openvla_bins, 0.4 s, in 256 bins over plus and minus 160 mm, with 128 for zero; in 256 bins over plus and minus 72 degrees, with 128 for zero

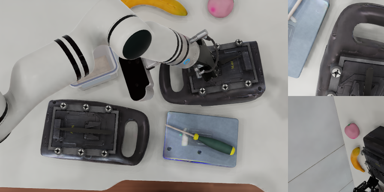R 305 -13 587, -62 -58 52, -17 75 64, 42. L 153 -69 720, 57 6 82, -30 -91 28, 9. Camera 800, -7 -27 -96

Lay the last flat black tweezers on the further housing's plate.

128 128 128 128 128 128 167 132 129 133 128 129 128 11
